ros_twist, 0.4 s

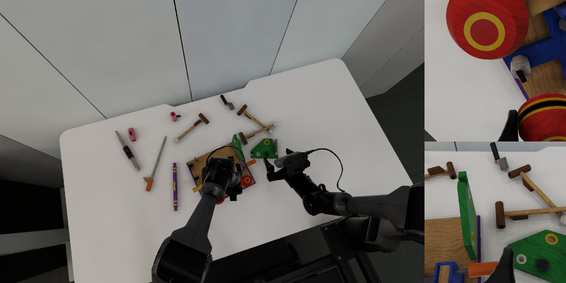R 303 -158 149, 82 2 -58, 3 -100 0, 80. L 276 2 97, -10 -24 -97, 96 -29 -3, 49. Camera 197 119 916, 29 -10 -95, -33 -94 0

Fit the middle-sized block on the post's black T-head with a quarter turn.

right_twist: {linear: {x: 0.000, y: 0.000, z: 0.000}, angular: {x: 0.00, y: 0.00, z: 0.00}}
right_gripper: {position: 0.080}
left_twist: {linear: {x: -0.106, y: 0.014, z: -0.033}, angular: {x: 0.00, y: 0.00, z: -0.20}}
left_gripper: {position: 0.006}
